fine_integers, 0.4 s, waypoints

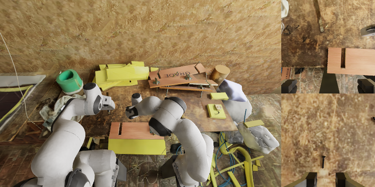R 457 55 54, 1 1 -100, 8 -100 0, 24. L 332 308 328, 2 1 -100, 0 -100 -1, 78. Camera -117 35 1091, 62 -2 -79, -4 -100 -1
45708,5477,5375,-31341,-1207,-109,2375,33209,30754,32816,-31284,-13,-246,7796

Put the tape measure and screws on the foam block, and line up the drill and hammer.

45371,6015,5081,-31427,-863,58,2424,33206,30757,32812,-31284,-14,-244,7800
